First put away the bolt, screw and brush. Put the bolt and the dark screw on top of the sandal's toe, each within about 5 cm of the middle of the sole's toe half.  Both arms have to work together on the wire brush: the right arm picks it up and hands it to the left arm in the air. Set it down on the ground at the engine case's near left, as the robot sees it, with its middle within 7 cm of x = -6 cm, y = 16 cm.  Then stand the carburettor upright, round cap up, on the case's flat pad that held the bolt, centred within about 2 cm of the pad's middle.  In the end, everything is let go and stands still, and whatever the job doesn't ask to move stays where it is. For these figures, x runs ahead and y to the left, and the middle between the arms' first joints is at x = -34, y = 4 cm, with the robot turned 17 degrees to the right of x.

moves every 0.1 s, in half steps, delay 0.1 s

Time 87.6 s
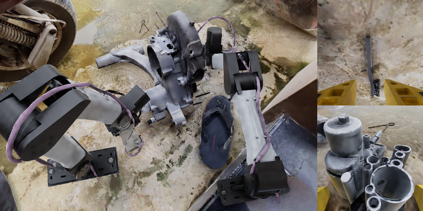C570 R515719400415532542545502589094 L467699302493599513415501447030

R502496502
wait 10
R494498501
R489498502502502502500
R487500502
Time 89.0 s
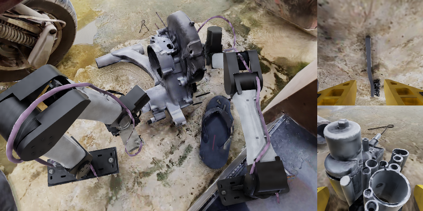C570 R515718401415532542545500589094 L467699302493599513415501447030

R484502501
R482506501496506501500
R481508503496506499500
R483510503494508499500
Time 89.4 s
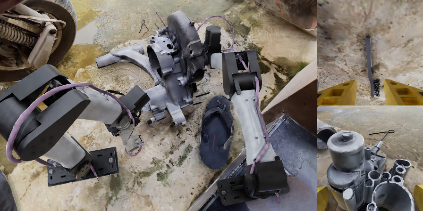C570 R513717401415530543544499590094 L467699302493599513415501447030

R487512506494510499500
R493512507494510499500
R497512506496508499500
R499512504496508499500
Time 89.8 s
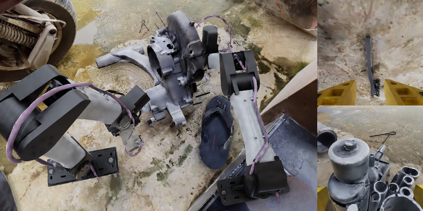C570 R511717401415530543545499589094 L467699302493599513415501447030

R502514502496506499500
R502516500494506499500
R502516500494506499500
R500516500494506499500
